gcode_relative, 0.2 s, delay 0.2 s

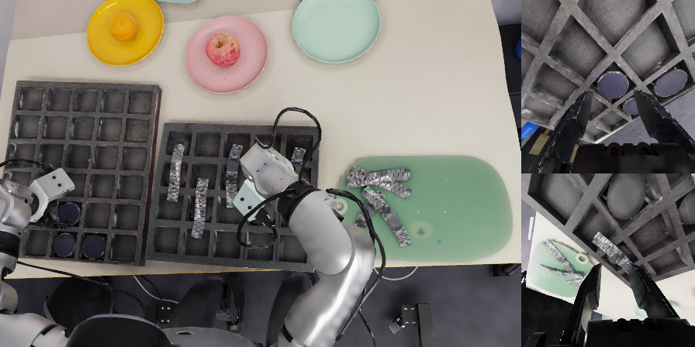R 302 -131 83, -1 -16 -99, 72 68 -12, 36. L 256 351 54, -1 0 -100, -74 -68 1, 57. Camera 147 -203 867, 22 16 -96, 2 -99 -16

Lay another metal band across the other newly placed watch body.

T1 G91 G1 X5.0 Y-28.9 Z-1.2 A-1.5 B-0.8 C-4.6 S36.8
T2 G91 G1 X0.0 Y0.0 Z0.0 A0.0 B0.0 C0.0 S58.4
